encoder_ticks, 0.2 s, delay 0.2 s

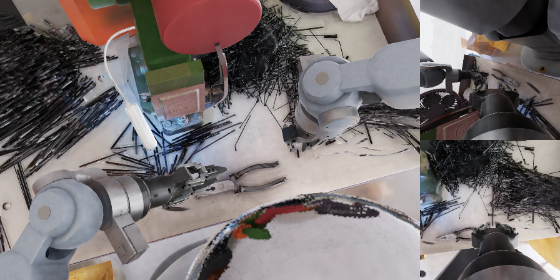R joints -146 -34 81 124 158 -10 59, 269 -201 12, -7 1 -100, -14 -99 0, 18. L joints 68 -43 -7 -135 39 -28 54, 241 -17 116, 12 -78 -62, -23 59 -78, 34. Camera 89 37 943, 26 -7 -96, -26 -97 0
390,1657,2972,3453,3842,1933,2725,18,2817,1563,1971,513,2490,1728,2661,34

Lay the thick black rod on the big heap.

390,1660,2973,3454,3843,1930,2726,0,2817,1563,1971,513,2490,1728,2661,35
